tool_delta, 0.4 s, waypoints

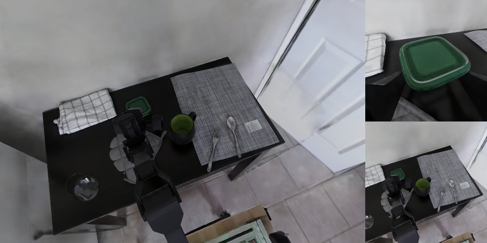R -177 735 416, -11 46 88, 99 0 12, 79. Camera 768, 0 89 46, 100 0 0

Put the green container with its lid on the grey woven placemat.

R582532528498493517496
